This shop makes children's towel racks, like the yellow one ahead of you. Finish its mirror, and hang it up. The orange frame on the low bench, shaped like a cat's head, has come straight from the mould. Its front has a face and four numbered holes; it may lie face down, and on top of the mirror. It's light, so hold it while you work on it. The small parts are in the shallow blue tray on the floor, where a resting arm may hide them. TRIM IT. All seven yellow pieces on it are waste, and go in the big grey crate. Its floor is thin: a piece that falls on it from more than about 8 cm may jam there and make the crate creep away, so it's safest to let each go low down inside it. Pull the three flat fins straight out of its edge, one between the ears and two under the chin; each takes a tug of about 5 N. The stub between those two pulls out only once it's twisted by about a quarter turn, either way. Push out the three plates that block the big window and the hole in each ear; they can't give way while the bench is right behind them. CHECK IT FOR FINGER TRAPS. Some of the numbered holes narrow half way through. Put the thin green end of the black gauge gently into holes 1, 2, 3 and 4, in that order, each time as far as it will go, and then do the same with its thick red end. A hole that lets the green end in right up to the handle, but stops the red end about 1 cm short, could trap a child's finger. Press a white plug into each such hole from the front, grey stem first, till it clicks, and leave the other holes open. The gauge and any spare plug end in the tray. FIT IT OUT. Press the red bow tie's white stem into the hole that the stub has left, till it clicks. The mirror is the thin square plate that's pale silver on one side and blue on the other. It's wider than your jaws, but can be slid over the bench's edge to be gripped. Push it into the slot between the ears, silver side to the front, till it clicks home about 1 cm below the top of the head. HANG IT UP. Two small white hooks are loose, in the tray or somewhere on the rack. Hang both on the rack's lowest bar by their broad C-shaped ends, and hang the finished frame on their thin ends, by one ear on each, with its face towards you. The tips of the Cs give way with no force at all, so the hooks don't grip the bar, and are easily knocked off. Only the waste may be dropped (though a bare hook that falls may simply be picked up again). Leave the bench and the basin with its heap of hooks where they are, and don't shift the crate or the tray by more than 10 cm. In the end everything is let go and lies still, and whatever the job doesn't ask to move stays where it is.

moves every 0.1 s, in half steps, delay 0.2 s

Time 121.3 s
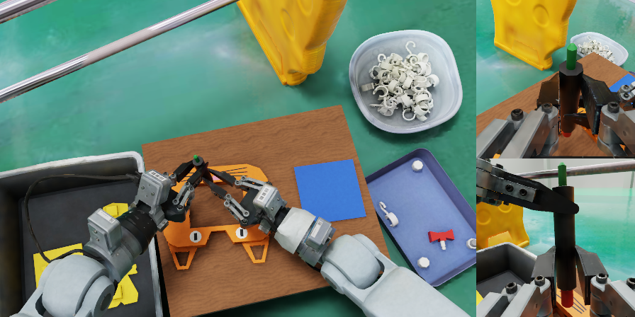C570 R486729327416499554554499584018e607695225 L489721329556531577583483447018e409670193

L500500500500500500519
L500500500500500500516
L500500500500500500505
hold
hold
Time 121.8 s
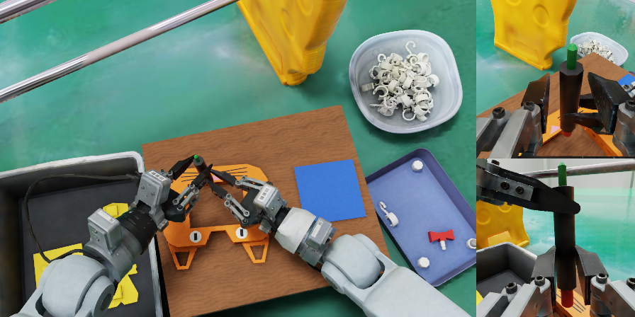C570 R487729327416499554554499584018e607695225 L489721329556531577583483447035e409669193

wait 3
L494496490
L488492481
L461486463
L437482449
R518504502497500495490 L409488439
R536506502496500491490 L395492436
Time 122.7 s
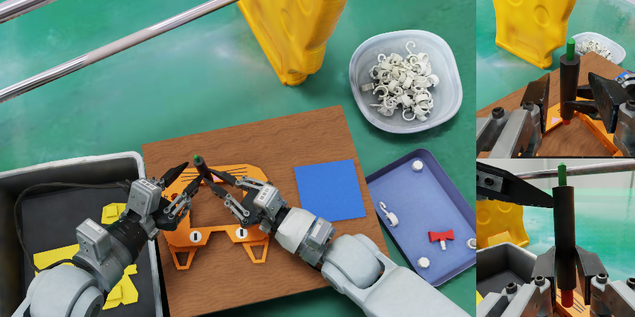C570 R487729327416499554554499584018e609693225 L482719322556531577583482447035e404661189

R581512504490500479490 L384498433
R612516504486498472490e607444505 L379502434e464390480
R635512509485498468490e624428515 L381504435e469392493
R636510507485496466490 L381502437
R634510505485496466490 L410506452
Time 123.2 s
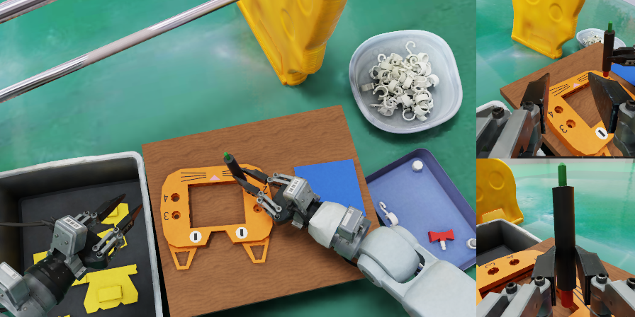C570 R508733330418521553553497585018e625684226 L455716306556530577583482446035e394636183

R634512505485496466490 L440510464
R636514505483496466490 L475504482
R638514508483496466490 L489504494
R639514508483496466490e569396540
R639518508483496466490e560394544
